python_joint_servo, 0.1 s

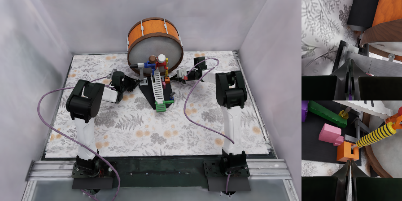R joints 8 140 94 -5 -70 -83, 513 -86 33, 8 96 -27, 84 9 54, 0. L joints -15 122 58 36 7 -72, 499 118 33, 82 -34 -46, 31 -41 86, 0. Camera -126 23 853, 51 2 -86, 0 -100 -2
right.servo_j([0.136, 2.441, 1.648, -0.094, -1.230, -1.446])
right.gripper.move(0.000)
left.servo_j([-0.264, 2.133, 1.019, 0.630, 0.121, -1.251])
left.gripper.move(0.000)

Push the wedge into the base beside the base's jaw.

right.servo_j([0.130, 2.436, 1.640, -0.088, -1.218, -1.437])
left.servo_j([-0.301, 2.133, 1.048, 0.649, 0.146, -1.261])
